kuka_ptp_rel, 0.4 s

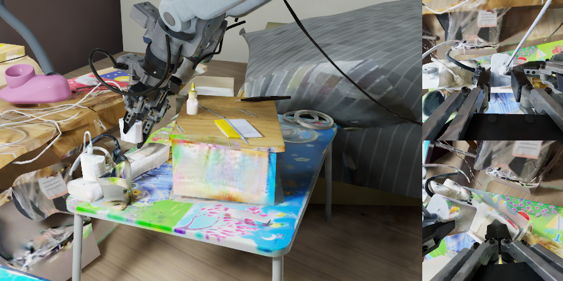R joints 17 85 -110 26 141 -36 -22, 722 -17 38, 27 52 -81, 29 -84 -45, 0. L joints -21 -75 81 -57 -124 31 -30, 721 24 92, 48 -14 -87, -27 -96 0, 26. Camera 296 880 457, 27 -88 -38, -96 -29 1

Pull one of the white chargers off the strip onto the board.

R: PTP_REL {A1 1.22, A2 -0.08, A3 0.37, A4 0.81, A5 0.34, A6 -0.57, A7 0.72}
L: PTP_REL {A1 -4.66, A2 4.21, A3 -1.58, A4 -8.22, A5 -3.86, A6 1.59, A7 -5.38}
L: GRIP(0.0)
